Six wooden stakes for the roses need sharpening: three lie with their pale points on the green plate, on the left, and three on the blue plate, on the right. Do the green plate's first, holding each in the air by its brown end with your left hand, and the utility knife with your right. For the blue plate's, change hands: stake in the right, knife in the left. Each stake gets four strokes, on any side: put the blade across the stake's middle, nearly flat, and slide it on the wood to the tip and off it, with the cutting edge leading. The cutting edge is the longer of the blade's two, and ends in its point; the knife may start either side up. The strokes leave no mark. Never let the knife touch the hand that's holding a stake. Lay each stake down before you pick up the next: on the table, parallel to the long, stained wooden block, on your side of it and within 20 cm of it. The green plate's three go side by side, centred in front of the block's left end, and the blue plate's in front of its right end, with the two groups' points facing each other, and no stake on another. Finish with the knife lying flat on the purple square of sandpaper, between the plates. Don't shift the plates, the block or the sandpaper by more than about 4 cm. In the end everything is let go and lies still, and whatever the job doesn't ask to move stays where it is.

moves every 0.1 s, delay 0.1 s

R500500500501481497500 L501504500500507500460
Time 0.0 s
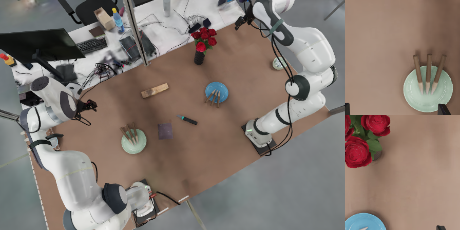C573 R613710462493599515589500545088e663671344 L384722320503600499590498544089e433668214

R500500500503463494500 L502509500500515500460
R500500500504444491500 L503514500501521500460
R500500500505434490500 L504518501501524501468
R493506493503443492460 L505521500501525501483
R487512486501454494460 L506521499501526501493
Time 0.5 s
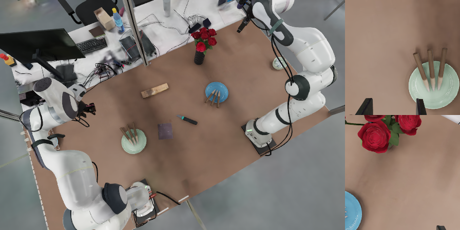C573 R613710462493599516552490585088e662671344 L384726321503600498596498527045e433668214

R479520476499465496461 L507522497502525501500
R474526469498470497478 L506521496502525501500
R478522472499478499495 L506515495502519502500
R479521469500479499500 L506514494502518502500
R480521466500479500500 L506513493502519502500
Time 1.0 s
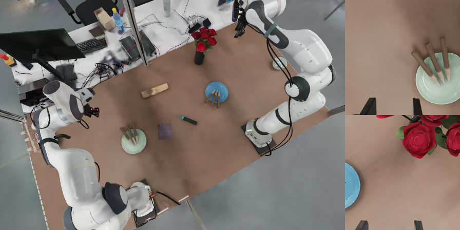C573 R605718455494599511510490599048e662671342 L386736322503600497600497497041e433668214

R484517468500481500500 L506511492502517502500
R483519466501480500500 L506513492502518502500
R482521466501479499500 L506514492503520502500
R485519469501482500500 L505511492503517502500
R483521468501480499500 L505513491502518502500
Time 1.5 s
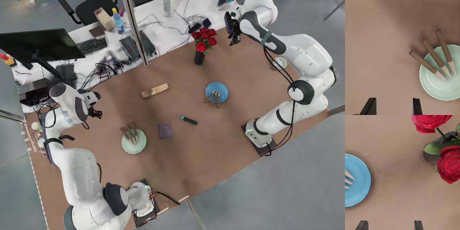C573 R598726446493599508488492599048e663670339 L387742322503600497597497477041e433668214

R482522467501479499500 L505514491502519502500
R486518471501481499500 L505511492502517502500
R484520469501480499500 L505513492502518502500
R483521468501479499500 L505513492502520502500
R486518472501482499500 L504511492503517502500
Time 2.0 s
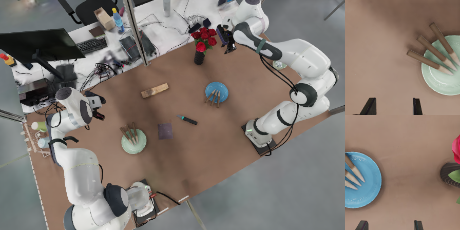C573 R590734437494600504464494593048e663669337 L389748322503600497590496457041e434668213

R484519470501481499500 L504512491503518502500
R483520468501479499500 L504513491503519502500
R486517472502481499500 L504510491502517502500
R485519470501480499500 L504512491502518502500
R484520469501479499500 L505513492502519502500
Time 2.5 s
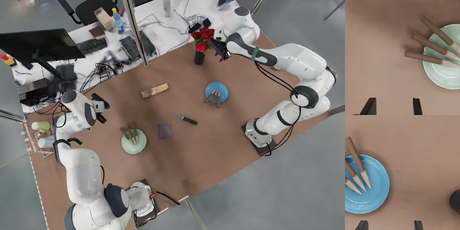C573 R581742427495600502443496582048e662669335 L390755322502600498579497439041e434668213

R488517473502481499500 L504510493502517502500
R485519472502480499500 L504512492502518502500
R484521471501479499500 L504513493503520502500
R487518475501482499500 L503511493503517502500
R485520474501481499500 L503512493502518502500
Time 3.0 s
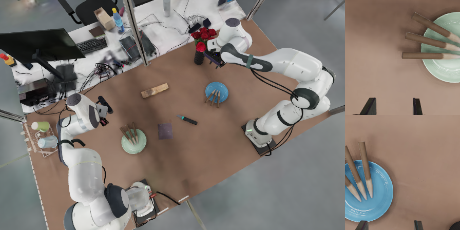C573 R574750417497600500425498566048e661669334 L392762322502600498564498423041e434668213

R482522474501479498500 L504513493502519502500
R484520478501481499500 L503510494502517502500
R481522477502480499500 L503513494502518503500
R479525476502479499500 L503514494502520503500
R482522480502481499500 L503512495502518503500
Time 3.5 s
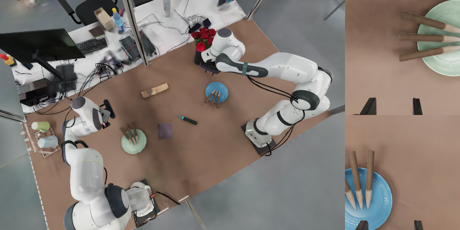C573 R567758407499600498411500547048e659669334 L393768321501600499547499412041e434668213

R481524478502480499500 L502514495502518503500
R479525477502478499500 L502515495502519504500
R483521481502481500500 L501513495501517504500
R481523479502480500500 L502514496501518504500
R480524478502479500500 L502515497501520503500
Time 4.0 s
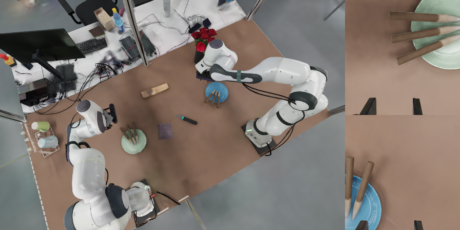C573 R559766398500600498403500524048e656670334 L395774320499600500527500404041e434668213

R483521481502481500500 L501513498501518503500
R480523478502480500500 L500516498501518503500
R479525477502478500500 L500518498501520504500
R482521481502481500500 L500517499501517503500
R480523479502480500500 L501519499501518503500
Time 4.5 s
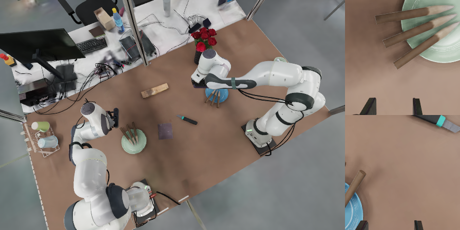C573 R552775388500600498400500500048e651671335 L397780320498600501506501400041e434668213

R479525478502479500500 L501520500501520503500
R482521481502481500500 L500517500501518503500
R480523479502480500500 L500518500501518503500
R478525477502478501500 L500519500501519504500
R481521481502481501500 L500516500501517503500
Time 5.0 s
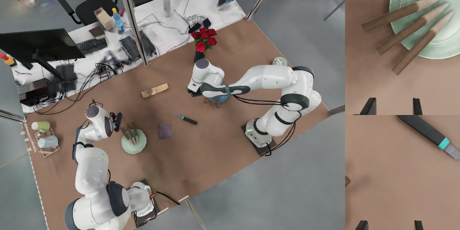C573 R544783379501600498403500476048e646673336 L398787319497600503485502401041e434668215

R479523479502480501500 L500518499501518503500
R478524478502478500500 L501519499501520503500
R480520481502481500500 L500516499501518503500
R477522479502480500500 L501518499501519503500
R474523478502478501500 L501519500501520503500
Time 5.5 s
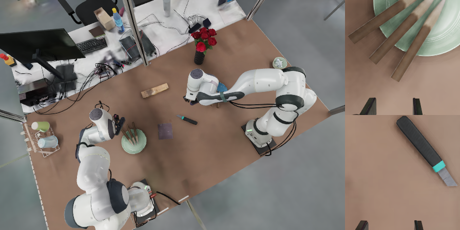C573 R537792370501600498412500453048e640675336 L399793319496600504464503407041e433669217

R475519482502481501500 L500516500501517503500
R473521481501480501500 L500518500501518503500
R471523479501479501500 L500519500501519503500
R474520483501481501500 L500516500501518503500
R473523481501480501500 L500517500500518503500
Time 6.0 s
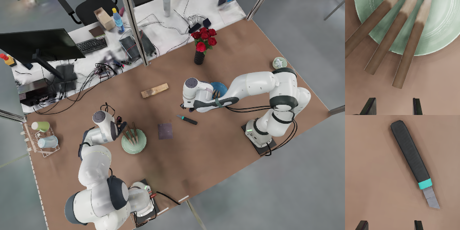C573 R530800361501600498425499433048e633679337 L401800319495600506445502416041e433670220

R472525480502479500500 L500517500500519503500
R474522483502481501500 L500514500501517503500
R476523484501481501500 L499514500501517503500
R479522488501482501500 L499513500501516503500
R482519491501483501500e484515514 L499512500501515503500
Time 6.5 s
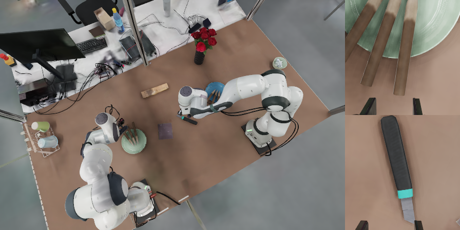C573 R523809353501600499443499418048e626683339 L401805319495600507430501429041e432670223

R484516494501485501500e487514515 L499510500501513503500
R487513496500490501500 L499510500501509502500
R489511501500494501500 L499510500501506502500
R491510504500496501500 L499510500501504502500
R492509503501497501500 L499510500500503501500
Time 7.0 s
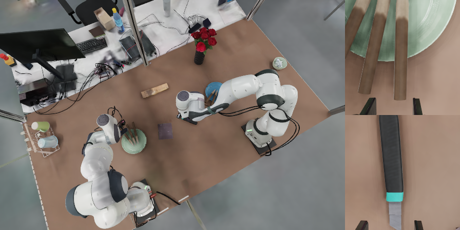C573 R520815350502600499454500411048e622687342 L401809319494599508422501437041e431671226

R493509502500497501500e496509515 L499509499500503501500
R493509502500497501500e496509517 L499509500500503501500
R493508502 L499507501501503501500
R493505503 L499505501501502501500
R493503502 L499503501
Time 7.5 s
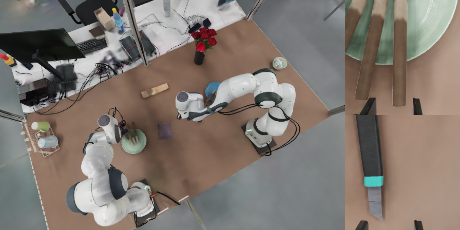C573 R520819350502600499457500410048e621689344 L401812319494600508422501438041e431672228

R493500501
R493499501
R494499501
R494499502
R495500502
